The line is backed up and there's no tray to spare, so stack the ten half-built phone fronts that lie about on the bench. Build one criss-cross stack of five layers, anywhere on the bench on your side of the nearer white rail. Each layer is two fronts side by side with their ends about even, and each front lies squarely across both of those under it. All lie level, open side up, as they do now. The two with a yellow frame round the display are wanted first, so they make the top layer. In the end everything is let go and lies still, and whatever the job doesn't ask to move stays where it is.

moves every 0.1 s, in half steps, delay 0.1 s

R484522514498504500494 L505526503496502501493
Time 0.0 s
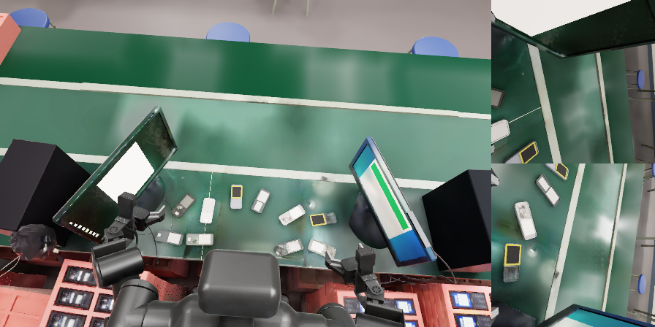C565 R581755293487558580598497519107e565725171 L419754333528557577594500467107e420751219

R468542529496508499494 L507552509492504503494
R460542530494506501495e531514520 L509558507492504503495
R456538533494506503492e537520529 L511554508492504503492
R455542537494508501493 L511554508490504503493e468492503
R445542542494508503494 L514556512490506503495e461492508
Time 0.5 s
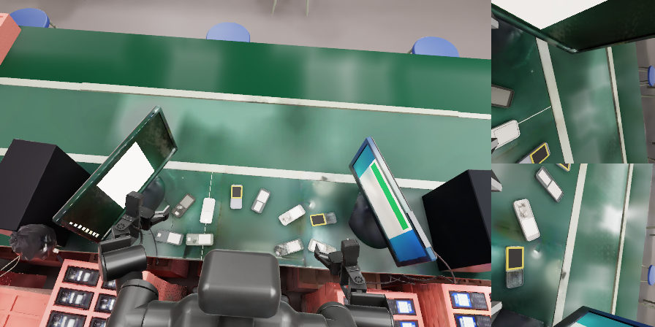C565 R575764300494562578599497511099e569728175 L421765335528561574593500464098e419750219

R462524530 L505536505492506503500
R464520531498504500493e516530540 L509534507492504503493
R461530538494508499494e510538553 L510538513492504503493
R446536544492508501495 L514548514492506503495
R462518534 L508530511494504503500e476494514
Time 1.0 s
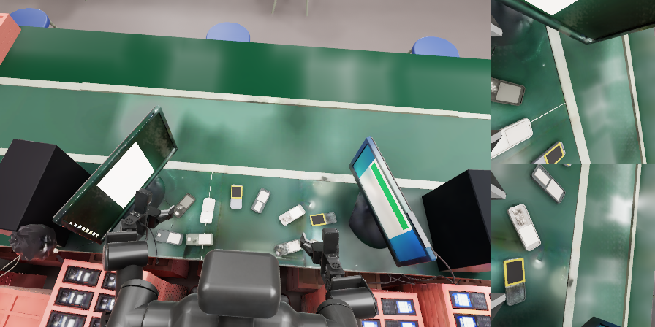C565 R565773308500566575600497503090e569738186 L423776337530567568592499461089e414749222

R460518534498504502493e492528542 L510528511494504503493e472494516
R461530538496508501493e487532552 L506534513493506505493
R448534546494508503495 L512544512491506505495
R462520532496506503500 L508526511494504503500
R462518534496506503493 L509524509496504503493
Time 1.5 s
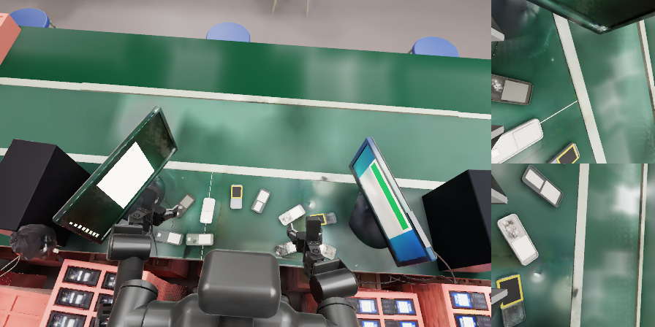C565 R554779317504569572600498496083e563747200 L426786340530573562590499457082e409749227

R459530536494508501493e481522553 L508532511494504503493
R444534546494510503495e478522560 L510540511491506505495
R466520531 L505522509495504505500
R462520532496504503493 L505520509496504503493
R461530538494508501493 L505528509492504503493
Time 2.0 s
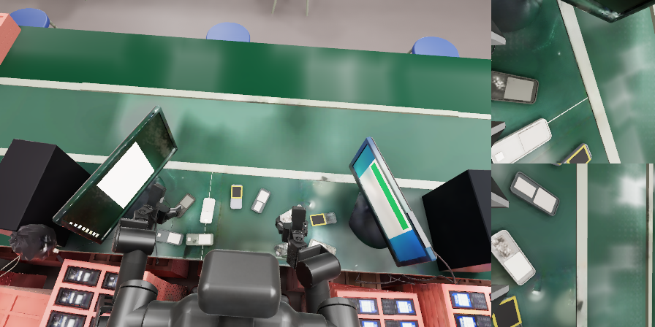C565 R546786325508572569599498490077e558752210 L427793342530576557589500454075e408749231

R446536544494510503495e474514558 L508534511491504505495
R464520529496506503500e502506540 L505520509497504505500
R468524529496504501500 L505520507496504503500e487496520
R463532538496508499500 L505526507493504505500
R447538542492510503500 L503530508491506507500
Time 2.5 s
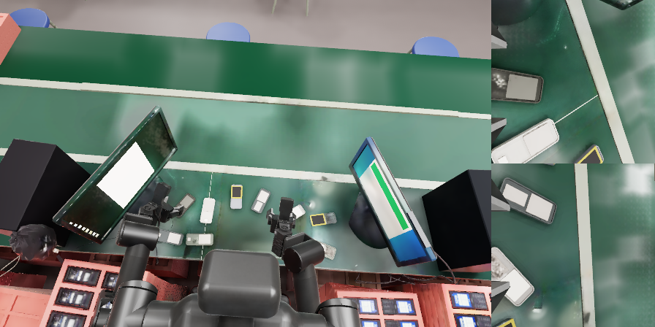C565 R536794334513576564598498482071e553754222 L429800343529581551587499451070e406749236

R449538542492512503500e484502561 L505528509491506505500
R454540543492512503500e501500564 L505532509491506505500
R466532533494508501500 L503522510493506505500
R468532531494510501500 L503522508491508507500
R464536529492512503500 L501524506491506507500
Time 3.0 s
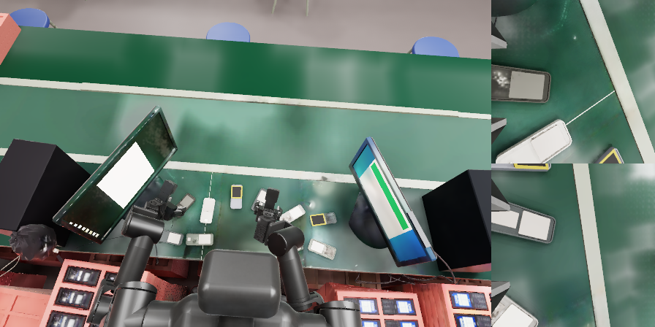C565 R526803342518580557596499471071e548754235 L430808344527587542584500446070e405748243

R473528522494506501500 L503518506495504505500
R481522521496508501500 L503514506493504505500
R482524517494510503500e508494541 L501516504491506507500
R482522515494508501500 L501512506493506507500
R494512511 L501506504
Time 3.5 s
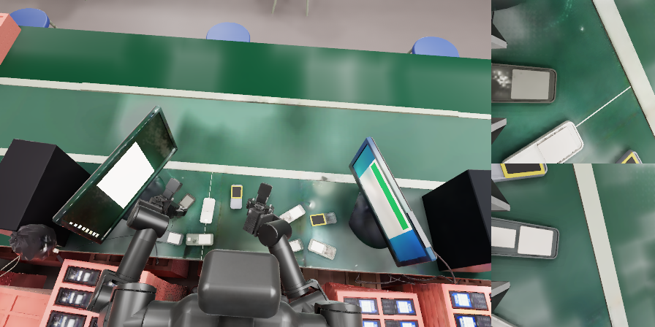C565 R521810347521583551593499463071e548753244 L430812345524591535582500443070e404747250

R491510507496506503500 L501506504496504503500
R493514507496508503500e512494529 L498508502495504505500
R493512509496506501500e514492530 L499506504495504505500
R499510508496504499500 L501504504
R497506507 L499504504498502502500
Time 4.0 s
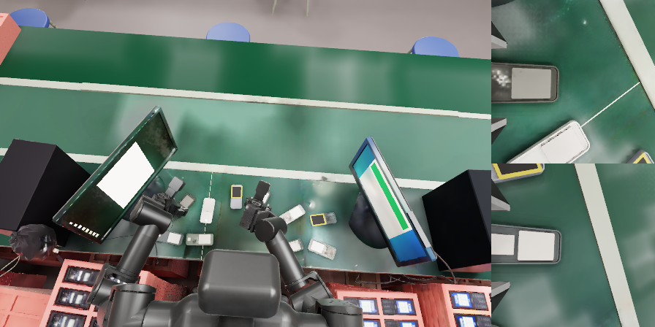C565 R519813348522585548591500458071e549752250 L431814345523592531581500441070e403746253

R495508505498506502500 L498506502497502505500
R496510503496506503500e513494522 L498504502495504505500
R496510503496506503500e520492527 L500504502496504503500
R505504507 L499502504
hold
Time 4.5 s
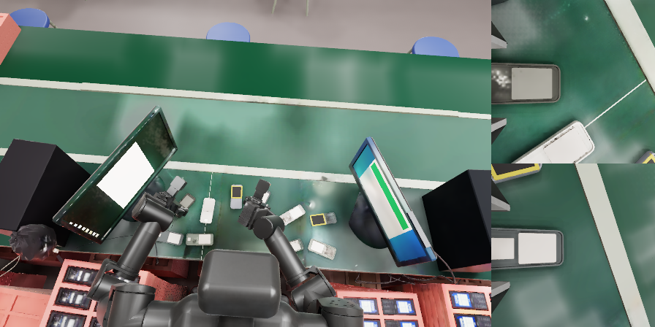C565 R518815349522587544589500454071e551750254 L431816345521594527579500439070e403745256

hold
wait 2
R509514509
R517526520
R517530522
R515526520e515486534
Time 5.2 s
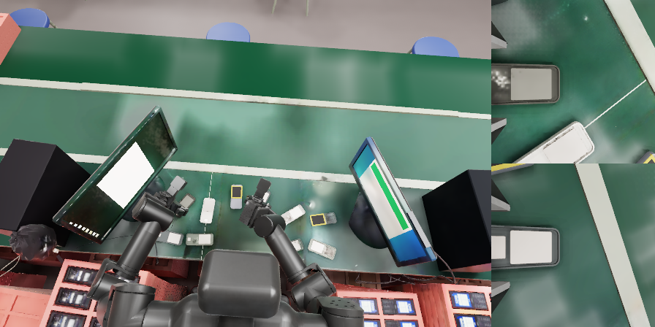C565 R520820352523587544589500454071e551749257 L431815345521594527579500439070e403745256

R506514511e520488529
R507508509
R501508504
R500508502500500500460
R498502500500500500460e505496509
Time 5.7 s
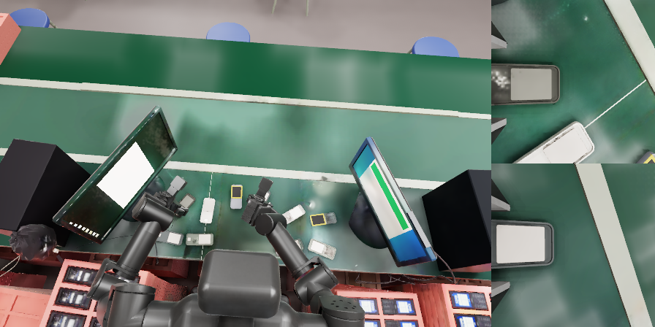C565 R522823353523587544589500454061e554748260 L431815345521594527579500439070e403745256

R496498501500498500470e507496507
R500500502500498498482
R500500502500500500482
R498498502500500500482
R498476500
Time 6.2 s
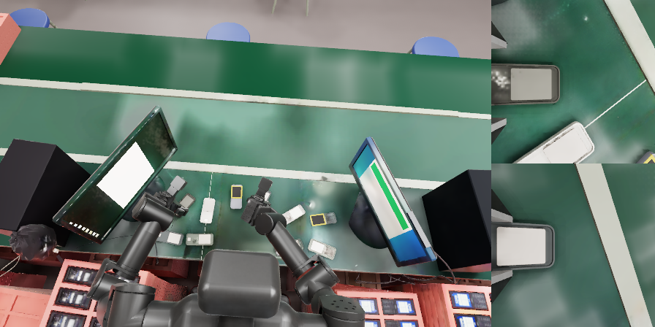C565 R522823354523587544589500454050e554747261 L431815345521594527579500439070e403745256

R498454500
R501464504
R500488502
hold
hold
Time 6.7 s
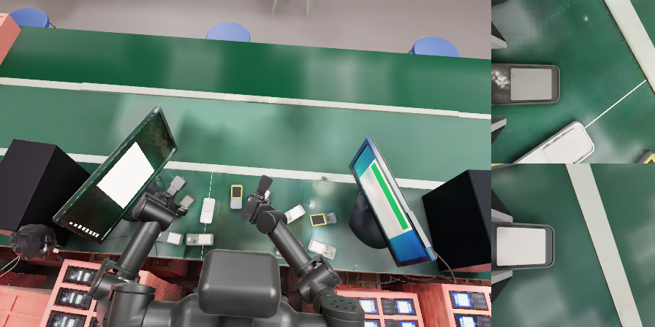C565 R521817354523587544589500454050e557747260 L431815345521594527579500439070e403745256

hold
R492492487500488500490
R482486474500474500490
R479488469500464500490
R479492469500460500490
R482492470502460500490
R482494470502460500490e553486504
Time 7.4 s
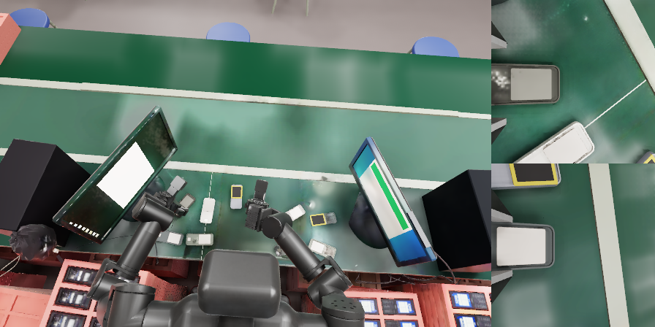C565 R517814348510587548598500479050e565747258 L431815345521594527579500439070e403745256

R482496472500460500490e550482509
R484494476500458498490
R483494478502460498490
R485496478502460500490
R485498478500460500490
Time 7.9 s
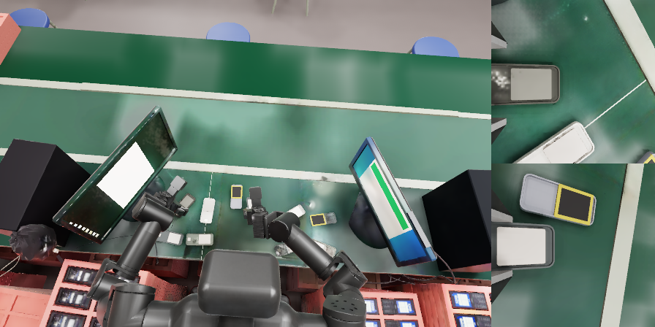C565 R511814339490587548598501519050e576743260 L431815345521594527579500439070e403745256

R489496481502460498490
R487496482502460500490
R487498482502460500490
R490500483502460498490
R488498486500460498490
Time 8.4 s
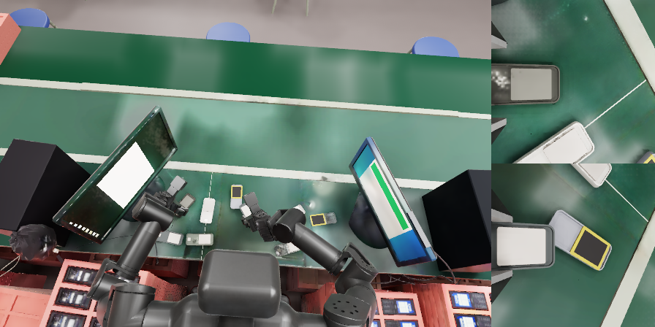C565 R507814334475587543587501550050e583738264 L431815345521594527579500439070e403745256

R490498487500460498490
R492498487502460500490e513480518
R492500487502460500490e512480516
R492502485500460498490
R493500491502460498490
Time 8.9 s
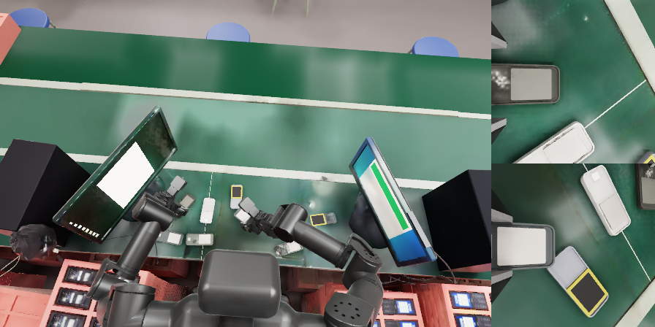C565 R504814329460587529560501580050e587732269 L431815345521594527579500439070e403745256

R495500493502460500490
R500502498502476500490
R504502499502478498490
R499502494500470500490
R502502498500476498490
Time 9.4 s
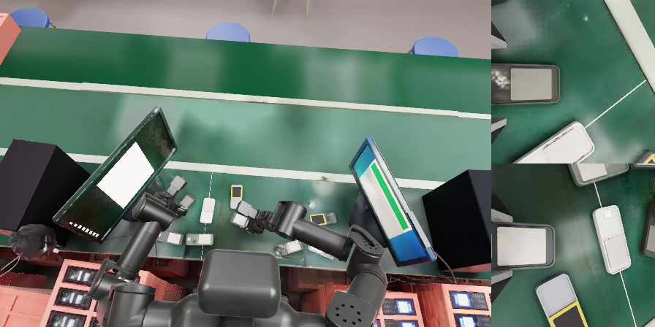C565 R502814327453586519538501592050e588727274 L431815345521594527579500439070e403745256

R502504500502474498490
R495502497502466500490e494490515
R499504496500468500490
R499504496500474500490
R500502500502486498490
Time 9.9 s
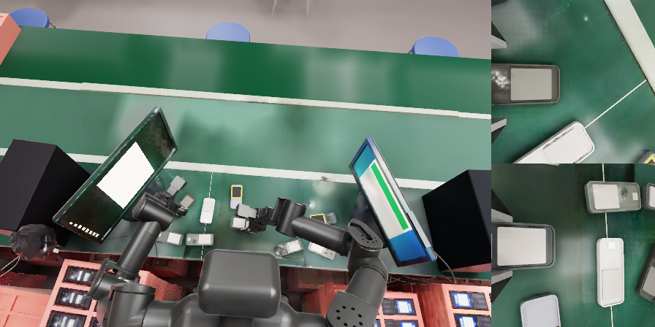C565 R502815325450586505510500599050e587724278 L431815345521594527579500439070e403745256

hold
hold
hold
hold
R500512502 L505512505498500502500
R500524502 L512526512
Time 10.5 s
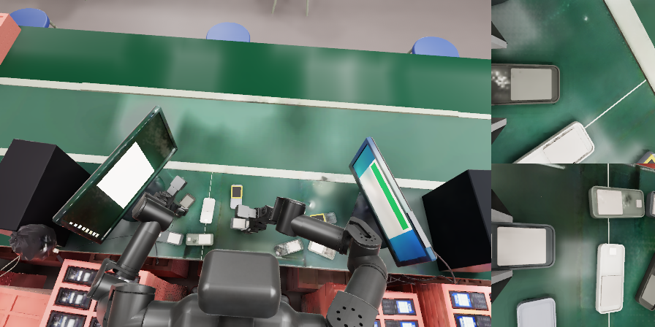C565 R502815326450587505509499600050e587723279 L430816346521594527579500439070e403745256

R502532498 L516530514
R501534496 L516530510
R502526498 L509522505
R502518498 L508516501
R500510498498500500514 L504508501500500500460
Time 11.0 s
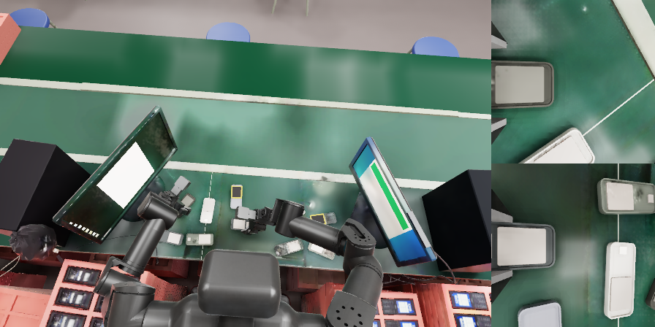C565 R502822326451587505509499600050e584726278 L432822348520594527579500439070e407746259

R499506496498500500510 L504504499500500500460
R500502498500500500508 L504500501500500500471
L504500501500500500482
L504500499500500498482
L504500499500500498482
R500478498 L502478500
R500454498 L502454498
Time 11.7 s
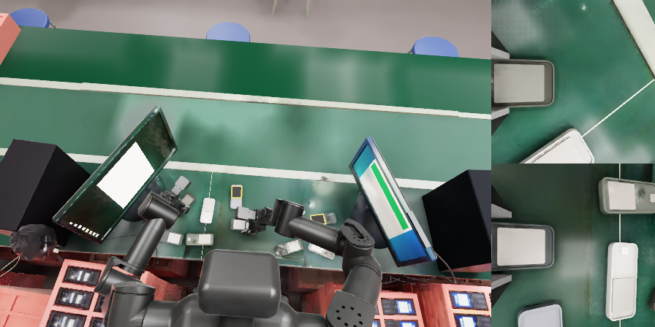C565 R502822325451587504509500600059e584726278 L433822348520594526579500439050e407746259

R501462506 L498464502
R501484508 L496486503
hold
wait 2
R529494492500502498500 L524494486500506500490
R556490484499504496500 L550488471500514500490
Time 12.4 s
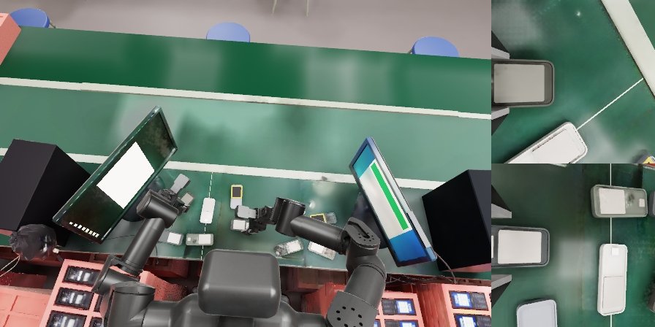C565 R503816325451587505509500600059e588723278 L434816347521594526578500438050e406745259

R562492485499506494500 L558488465500516500490
R560494481499506494500 L555492464500516500490
R564494479499504494500 L559494463500518500490
R572496478499506492500 L565496458500520500490
R547498487499504496500 L544498471500514500490
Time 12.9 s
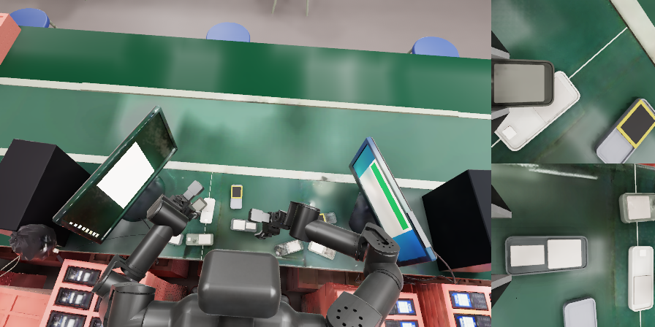C565 R520815320456590506514500599059e598719272 L450814339525594523568500427050e406746257

R544498486499504496506e526496472 L544500471498514500490
R558498480499504494506e533492465 L554500468498516502490
R571500474497506494505 L568496464500520500490
R546500483 L547496477502514500490
R546498485499504496500 L545498475502514500490
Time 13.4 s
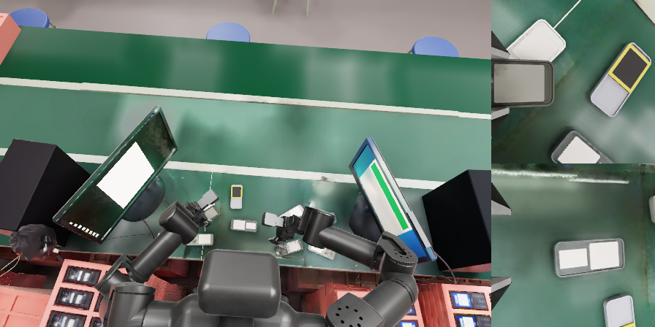C565 R533814316460591507518500598064e607715265 L462814331527594519558500419050e407747257

R558498480499504494500 L554498470500516500490
R575502475499506492500 L566498464500520498490
R546502483497504496500 L544496482500512500490e516508500
R544502484497504496500 L540498482500512500490e516506500
R556500480499504494500 L549500475500516498490
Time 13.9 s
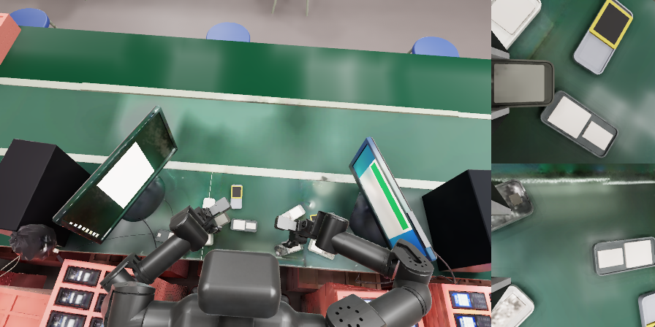C565 R546814312464593508521500598064e613711258 L472814325529594516548500412050e410748258

R573502473499506492500e526484456 L556500468500522498490
R544502482e516494469 L538498482502514500490
R544502482497504496506 L536498485502514500490
R556502480497504496506 L542498480500518500490
R572504478497506492500 L547500475500520500490
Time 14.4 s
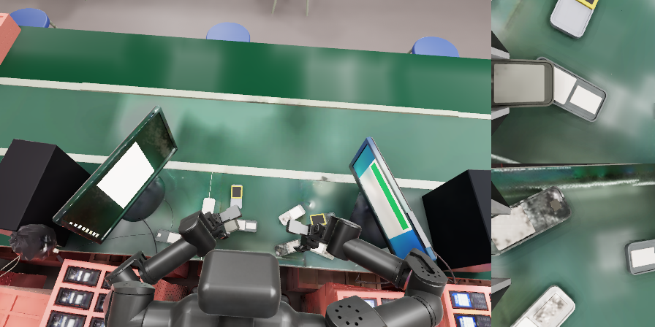C565 R558814308468594509525500597067e617708252 L482814319531594512536500407050e411748259

R571506476497508492500 L548500479502522500490e516502510
R569506476497508492500 L547502477500524500490
R556506480497506492500 L538502480500520498490
R546506483497506492500 L530502486502518500490
R542504486497506494500 L526502486500518500490
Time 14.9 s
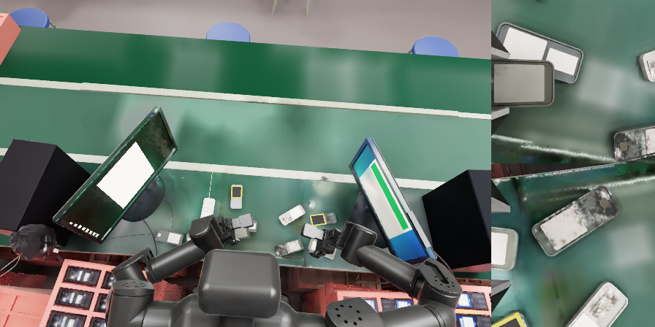C565 R575815303475597508531500595069e620703246 L492814313533594506517500401050e414748263

R540504486497506494500 L524502486500518500490
R527504492 L518500495502512500490
R519504493499504496500 L514502496500512500490
R521504491497504494500 L513502494500514500490
R519504491497504494500 L514500496502514500490
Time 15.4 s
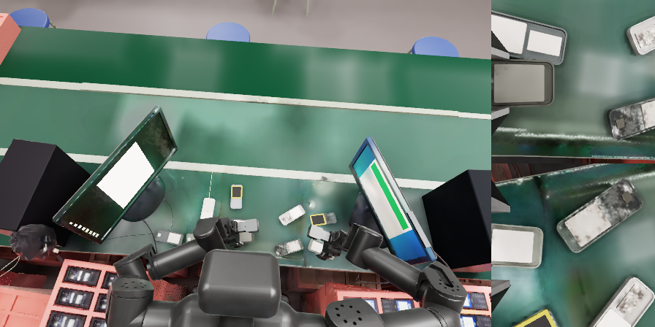C565 R582815301480598508535500594069e621701244 L497815311534594501504499400050e415747266

R513504494 L510500497500512500490
R511502494500502498500 L506502499500508502490
R509502495
R508502497497502496500 L504502497500506500490
R508504497497504496500 L508500497500510500490
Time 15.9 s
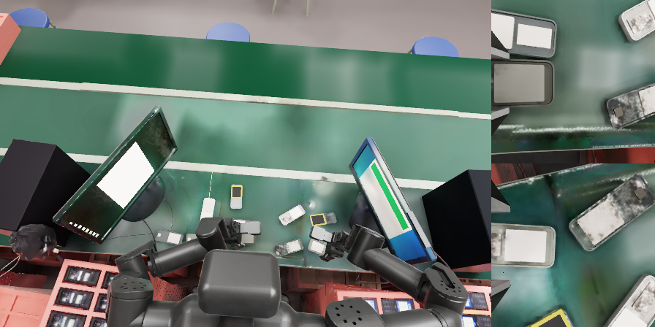C565 R585816300482598507536500593069e622701243 L498815310533594499498499400050e415746268

R506502497e499508492 L508502497502510500490
R508502497500502498500e499506492 L506502499502508500490
R503504493
hold
hold
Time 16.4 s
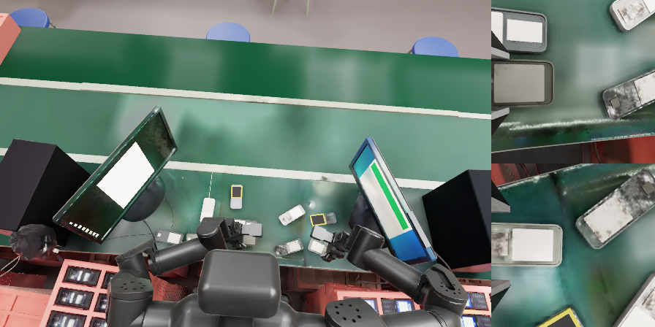C565 R586816299484599507538500592069e621702243 L500815309534594497492500400050e415745269

hold
R494512499 L494512501
R490526501500504500500 L490524499
R494532499 L490532497
R496532499 L493532495
R498526500 L497524496
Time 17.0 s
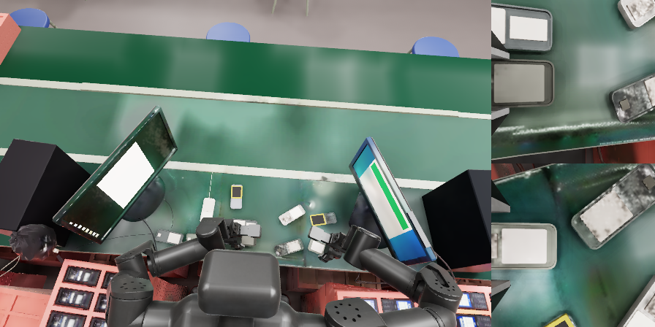C565 R584821299484599507540500592069e620704244 L498821310533594498492501400050e415746268

R500518500 L501516496
R502508500500502500464 L504506497498500500514
R502504500500502500464 L504502497498500500507
R502502500500500500473 L506500499
R502502502500500500482 L504500499
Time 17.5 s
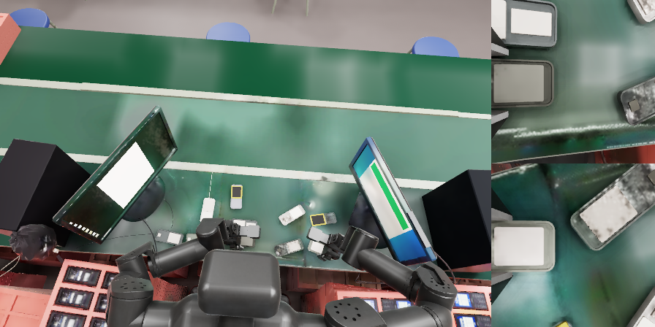C565 R584823299484598507540500592051e619706245 L498823309533594497492500400057e415746268

R502500502500500500482 L504498499
R502500500500500500482 L504498499
R500478500 L504476499
R500454500 L504454497
R501462504 L501464504
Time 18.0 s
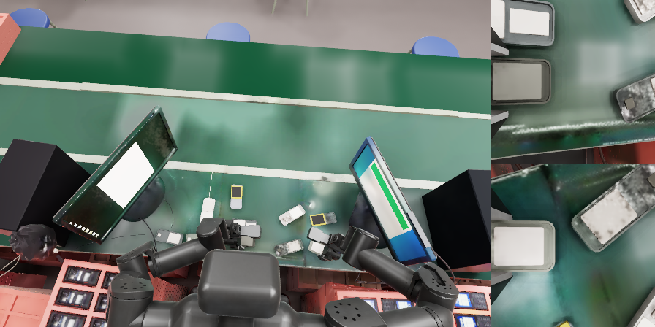C565 R584820299484599507540500592052e620705244 L499818309533594496492499400057e415746268

R501486506 L497488505
L494500501
hold
hold
hold
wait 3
